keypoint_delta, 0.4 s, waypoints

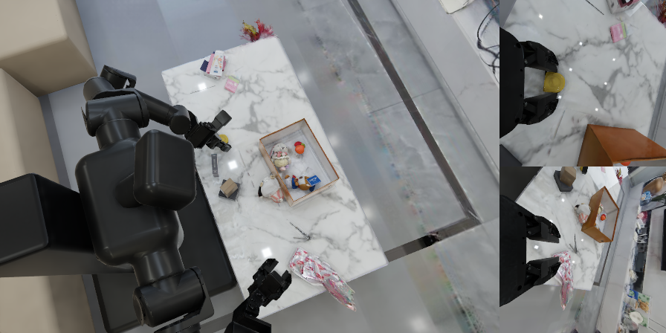R 115 1272 4, 49 70 51, 72 -1 -69, 36. L -114 1445 542, 29 92 26, 67 1 -74, 52. Camera 1457, 0 96 28, 100 0 0

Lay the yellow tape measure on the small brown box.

R500500500497500503504500497 L499490500495499506504499495
